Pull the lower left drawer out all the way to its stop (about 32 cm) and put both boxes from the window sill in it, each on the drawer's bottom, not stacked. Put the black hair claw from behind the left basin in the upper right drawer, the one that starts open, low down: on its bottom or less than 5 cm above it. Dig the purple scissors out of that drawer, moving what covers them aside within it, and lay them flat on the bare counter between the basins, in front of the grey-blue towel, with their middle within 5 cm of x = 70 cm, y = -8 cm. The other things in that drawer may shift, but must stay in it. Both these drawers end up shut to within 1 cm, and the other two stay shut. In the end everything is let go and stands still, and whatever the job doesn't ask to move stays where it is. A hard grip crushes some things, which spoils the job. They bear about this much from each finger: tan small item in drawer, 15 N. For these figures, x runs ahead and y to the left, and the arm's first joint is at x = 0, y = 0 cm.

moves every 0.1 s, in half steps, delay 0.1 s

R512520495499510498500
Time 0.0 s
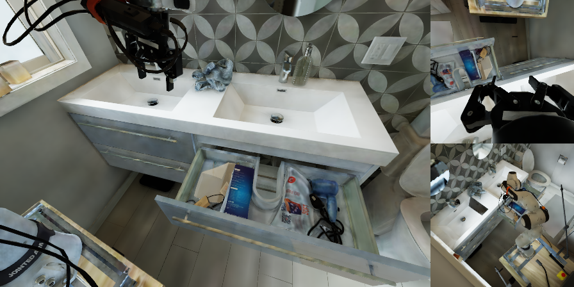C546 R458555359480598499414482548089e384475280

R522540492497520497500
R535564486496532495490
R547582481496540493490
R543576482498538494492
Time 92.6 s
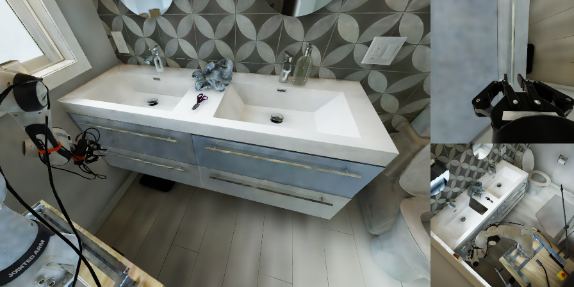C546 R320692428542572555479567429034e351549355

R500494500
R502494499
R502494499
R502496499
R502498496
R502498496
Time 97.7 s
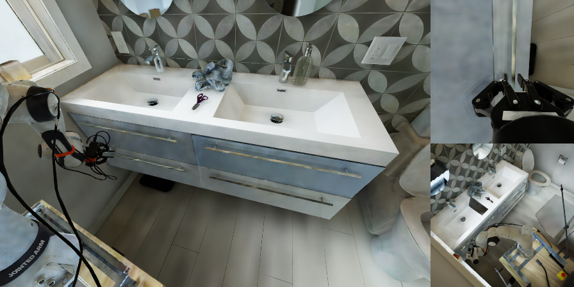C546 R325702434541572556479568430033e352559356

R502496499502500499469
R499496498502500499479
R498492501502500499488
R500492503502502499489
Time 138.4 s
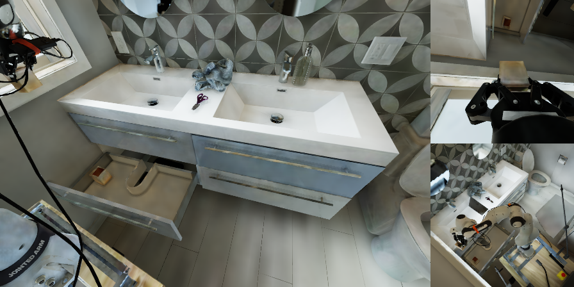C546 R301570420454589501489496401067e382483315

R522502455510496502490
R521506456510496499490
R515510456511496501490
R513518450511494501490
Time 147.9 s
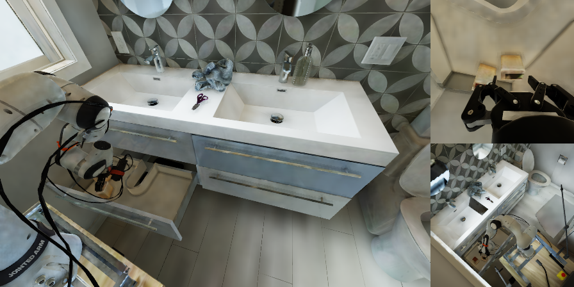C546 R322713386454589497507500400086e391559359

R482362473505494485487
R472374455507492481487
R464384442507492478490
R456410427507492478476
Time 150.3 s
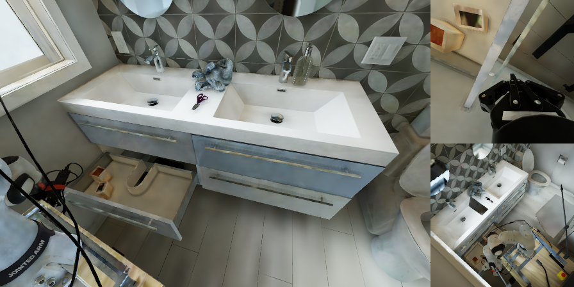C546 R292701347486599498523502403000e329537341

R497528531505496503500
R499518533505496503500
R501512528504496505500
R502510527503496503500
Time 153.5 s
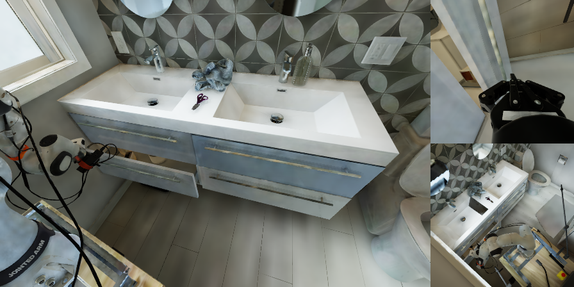C546 R310705415496594534447527420000e329554344

R532510578514522498500
R532510572512518498500
R529514565507512499500
R528514558507508499500
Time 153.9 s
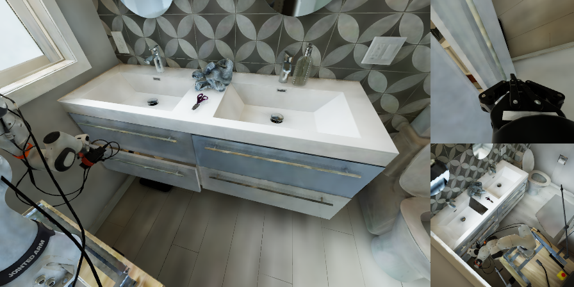C546 R312704424501592538438530427000e325558341

R525514545506504500500
R524514540
R523516536
R523516533
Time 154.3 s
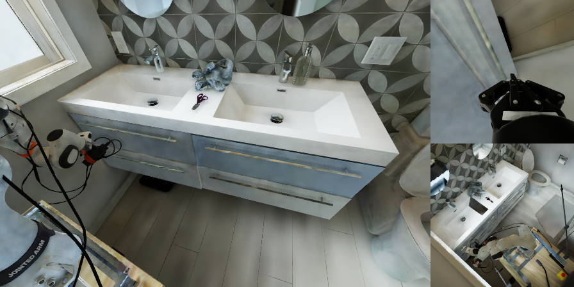C546 R313704429501592540437532429000e325560341

R522516529
R523516530
R523516530
R524516535
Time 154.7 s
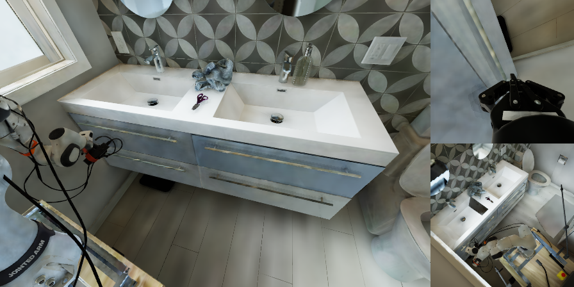C546 R314704431501592539437531429000e326561341

R527516538
R528514536
R530512538506502498500
R530510538506502498500
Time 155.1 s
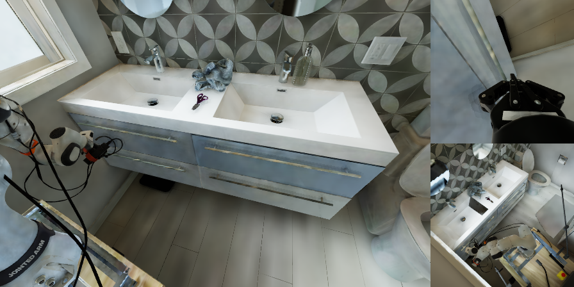C546 R313705431501593538437530428000e326561341

R531510537506500498500
R530508535509500498500
R530506535509500498500
R530504535509500498500
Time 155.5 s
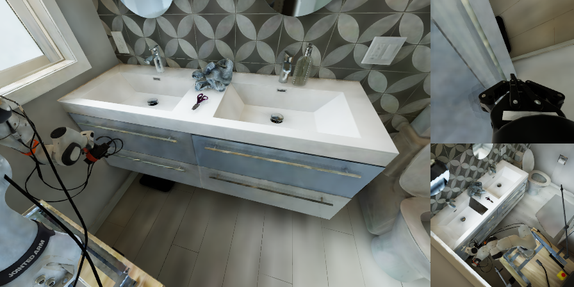C546 R313706432501593537437529428000e326562341

R530504535509500498500
R530504535509500498500
R520500512502500499500
R511498488494500502500
R500492463487500503500
R489488438478500505500
R480480412468500509517
R477472393462500511517
R490476411470500507514
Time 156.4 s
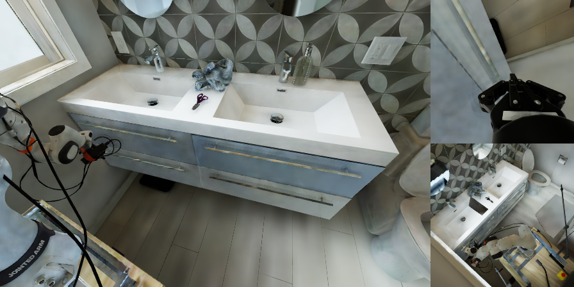C546 R310704427498595530436522426008e325558341

R495468410465500509538
R500466413464500510533
R501466415464500510530
R502466422468500509540
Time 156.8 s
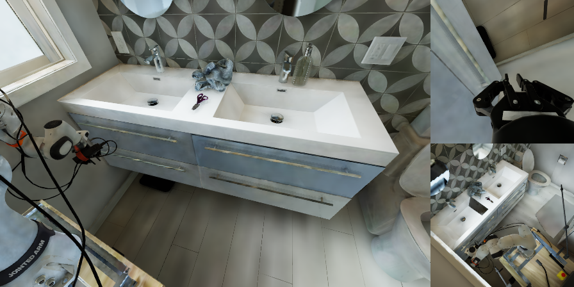C546 R306700417494599515435508425034e325549341

R504470431472498508540
R505476438475498508532
R506480445480498507523
R507484452481498506514
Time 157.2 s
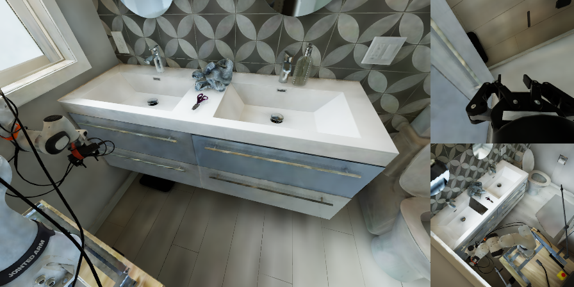C546 R304696410491600503434496425069e327542341

R508488459485498504505
R507488462487496503510
R507490465488498505511
R506490464485498504508
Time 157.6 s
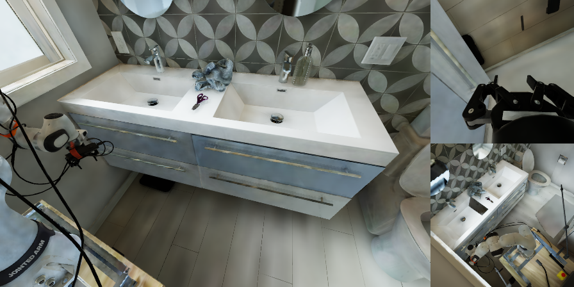C546 R304694406489599498434491425085e328539341

R507490468488498505500
R509492474490498503500
R510494478493498504500
R512496480494498502500
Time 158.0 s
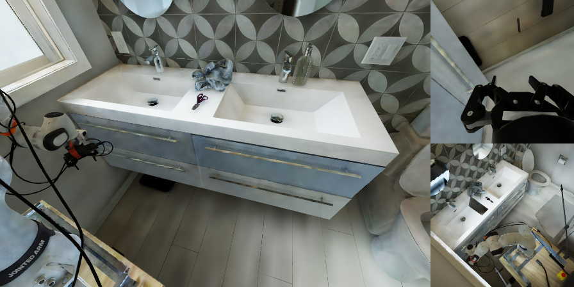C546 R303693404488599494435488425089e328538341

R510498481
R511498482
R510498487
R506496492
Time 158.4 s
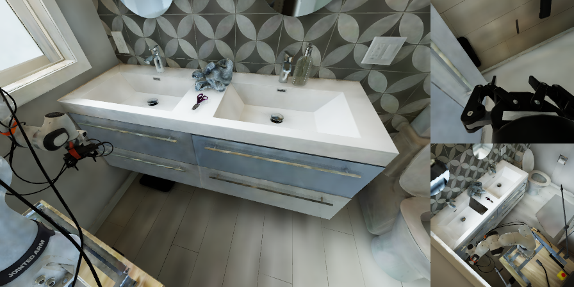C546 R304693402488599492435486425089e329537342

R505498496
hold
hold
hold
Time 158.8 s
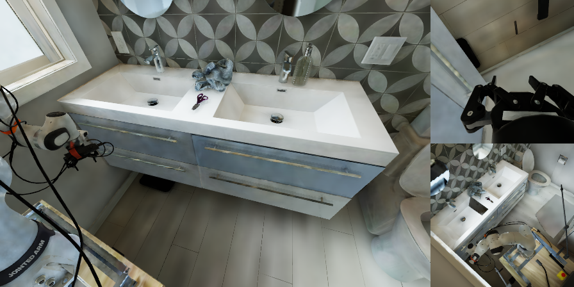C546 R305693402487599491435485426089e331536343

hold
R500502503
R500502503
R500502503
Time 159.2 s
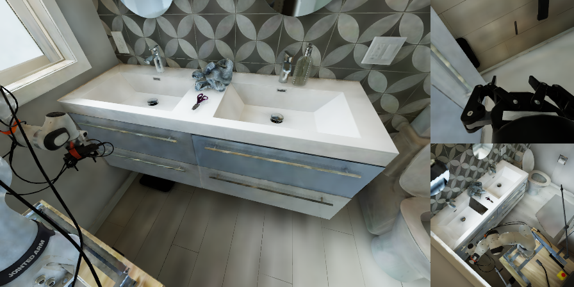C546 R305693401487599491436485425089e331536342

R500502503
R500502503
R500502503
R500502503
R500502503
R500502503
R500502503
R500502503
R501502504
R501502504
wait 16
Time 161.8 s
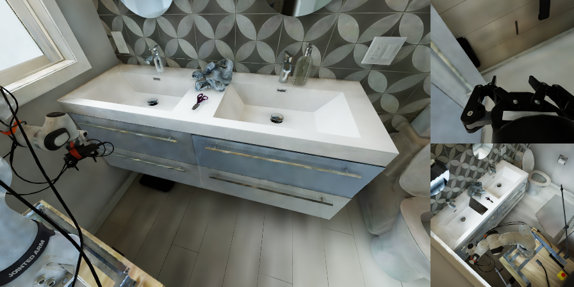C546 R305693402487599492436485425089e331536342

done
